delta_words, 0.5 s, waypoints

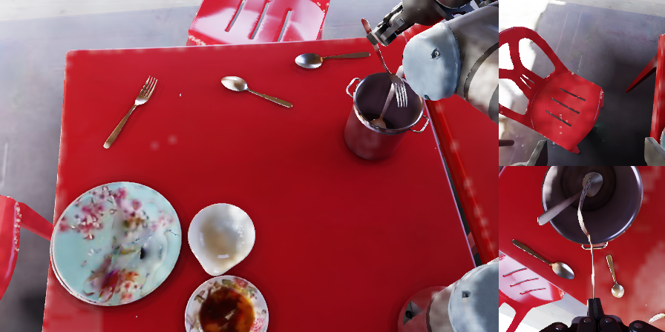R 233 627 571, -31 91 26, -65 0 -76, 2. L -547 445 191, -16 88 44, 94 -1 35, 88. Camera 875, 3 89 46, 100 -4 0

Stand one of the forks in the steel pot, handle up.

R right 25 down 42 near 22 tipaway 8 tipleft 9 close 2 L open 1
